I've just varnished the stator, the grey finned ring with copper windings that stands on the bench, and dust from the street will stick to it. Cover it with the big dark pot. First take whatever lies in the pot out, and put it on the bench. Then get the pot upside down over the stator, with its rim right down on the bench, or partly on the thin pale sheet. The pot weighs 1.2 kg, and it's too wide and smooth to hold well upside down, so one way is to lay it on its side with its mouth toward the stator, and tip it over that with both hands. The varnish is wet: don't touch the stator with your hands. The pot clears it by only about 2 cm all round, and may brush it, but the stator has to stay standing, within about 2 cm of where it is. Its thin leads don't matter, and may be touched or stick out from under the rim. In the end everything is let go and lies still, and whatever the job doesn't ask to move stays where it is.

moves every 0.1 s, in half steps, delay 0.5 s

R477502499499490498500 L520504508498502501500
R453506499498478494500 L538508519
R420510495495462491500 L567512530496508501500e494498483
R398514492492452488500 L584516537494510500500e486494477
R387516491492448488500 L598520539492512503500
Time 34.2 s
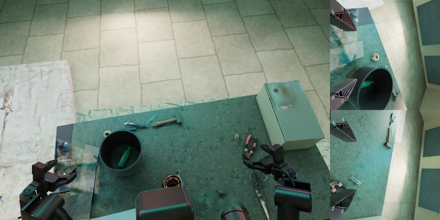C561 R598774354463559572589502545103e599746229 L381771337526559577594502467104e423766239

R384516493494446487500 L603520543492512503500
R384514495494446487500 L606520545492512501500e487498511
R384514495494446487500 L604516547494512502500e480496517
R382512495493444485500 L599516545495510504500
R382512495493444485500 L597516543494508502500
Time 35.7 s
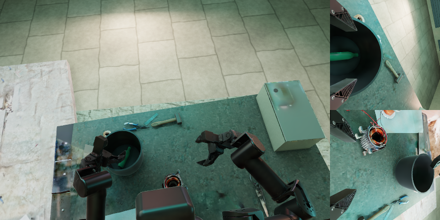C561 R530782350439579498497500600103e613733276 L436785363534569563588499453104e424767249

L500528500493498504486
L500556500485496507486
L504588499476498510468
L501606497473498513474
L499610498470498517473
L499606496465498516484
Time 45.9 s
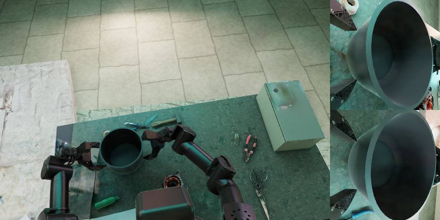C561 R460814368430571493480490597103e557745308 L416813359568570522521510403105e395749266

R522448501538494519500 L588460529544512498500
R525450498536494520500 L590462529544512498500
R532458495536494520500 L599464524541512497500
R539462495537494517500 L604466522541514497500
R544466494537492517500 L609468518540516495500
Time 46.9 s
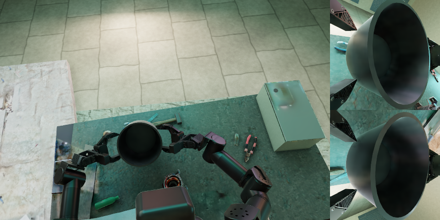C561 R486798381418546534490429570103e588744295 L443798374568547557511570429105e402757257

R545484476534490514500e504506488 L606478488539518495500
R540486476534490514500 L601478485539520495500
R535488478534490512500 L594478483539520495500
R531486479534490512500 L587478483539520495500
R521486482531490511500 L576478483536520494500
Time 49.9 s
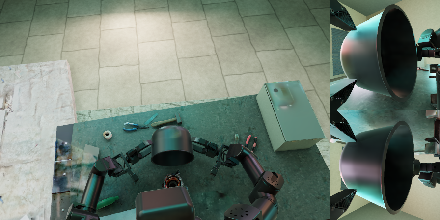C561 R524799375408500540499400497103e594742294 L483799372584500555498600503105e414759271

R474480498500498506500 L524476496502504493500
R474482498500498506500 L524476496502504493500
R475482494503496508500 L523476494502504493500
R475482494503496508500 L523476494502504493500
R475482496501496508500 L524476496502504493500
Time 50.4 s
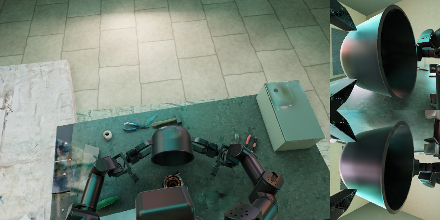C561 R524799375408500540499400497103e593742294 L483799372584500554498600503105e414759271

R473482496501496508500 L524474496504504494500
R473480496501496508500 L524474496504504494500
R473480496500496506500 L524474496504506492500
R473482496500496506500 L522476497502506493500
R475480494501496508500 L524476496502506493500
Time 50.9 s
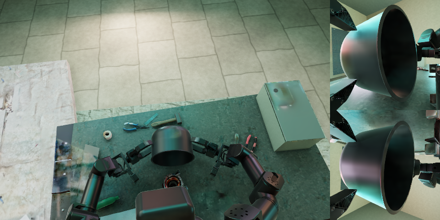C561 R524799375409500540498400497103e594742294 L483799372584500555498600502105e414759271

R475480496501496508500 L526474496502504493500
R475482496501496508500 L525476494502504493500
R475482496501496508500 L523476494504504492500
R473480496503496508500 L524474496504504492500
R473480496503496508500 L524474496502504493500
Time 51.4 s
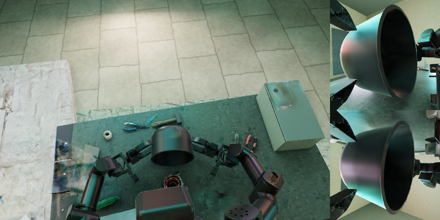C561 R524799375409500540498400497103e594742294 L483799372584500554498600503105e414759271

R473480496500496506500 L524476496502504493500
R473480496500496506500 L524474496504506492500
R475480494501496508500 L524474496504506492500
R475480494501496508500 L524474496502504493500
R475480494501496508500 L523474494502504493500
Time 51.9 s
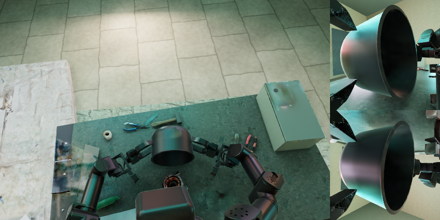C561 R524799375408500540499400497103e593742294 L483799372584500555498600502105e414759271

R475482496501496508500 L525476494502506493500
R475482496501496508500 L525476494504506492500
R475480496501496508500 L523474494504504492500
R473480496502496506500 L524474496503504495500
R473480496502496506500 L524476496503504495500
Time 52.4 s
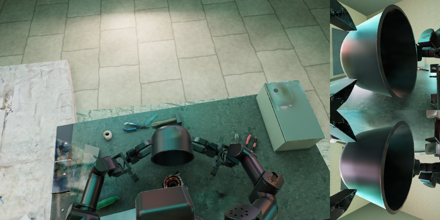C561 R524799375408500540498400497103e593742294 L483799372584500555498600502105e414759271

R473480496501496508500 L524474496504504492500
R475482494501496508500 L523476494502506493500
R475482494501496508500 L523478494502506493500
R475482496500496506500 L524476496502504493500
R475482496501496508500 L524476496504504492500
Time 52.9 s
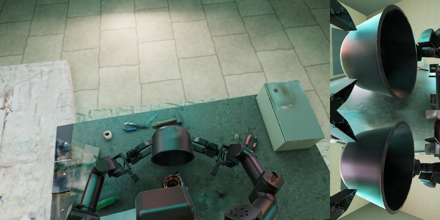C561 R524798375408500540498400497103e593742294 L483798372584500555498600503105e414759271

R475482496501496508500 L524476496504504492500
R473480496501496508500 L524476496502504493500
R473480496500496506500 L524476496502504493500
R473480496502496506500 L524476496502504493500
R475480496503496508500 L524474496504506492500
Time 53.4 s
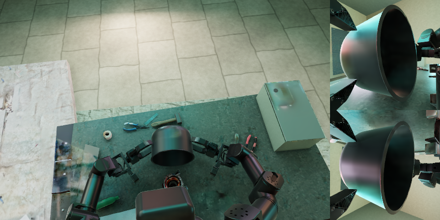C561 R524799375408500540499400497103e593742294 L483799372584500554498600502105e414759271

R475482496501496508500 L524476496504506494500
R475482496501498508500 L524476496503504495500
R473480496501498508500 L524476496502504493500
R473480496500496506500 L523476494502504493500
R473480496500496506500 L523476494502504493500
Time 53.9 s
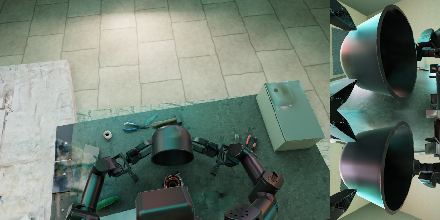C561 R524799375408500540498400497103e593742294 L483799372584500555498600503105e414759271

R475480496503496508500 L525476494504506492500
R475480496503496508500 L525474494504506492500
R475482496501496508500 L524476496502504493500
R475482496501496508500 L524476496502504493500
R477478493504496507500 L523472492506504494500
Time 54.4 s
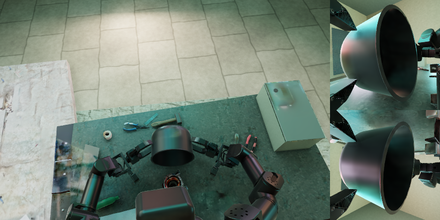C561 R524799375409500541499400497103e593742294 L483799372584500555498600502105e414759271

R478476492506498506500 L520470491509504495500
R478474486511496507500 L523468486513504494500
R479474482513496508500 L523470482515504495500
R482474470520496508500 L523468469521506495500
R483472461524496509500 L525466460527508497500
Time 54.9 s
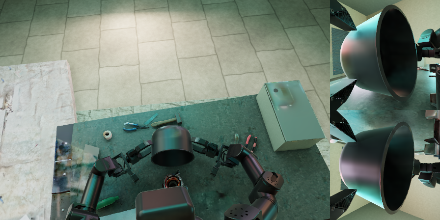C561 R524799375408500540499400496103e594742293 L483799372584500555498600503105e413759270

R485478448530492509500 L526474447533510497500
R486482439536490507500 L526478439538510500500
R487488437537486504500 L526488432537516502500
R488492439537482502500 L526490432535520505500
R491492448533480497500 L523492444530524509500
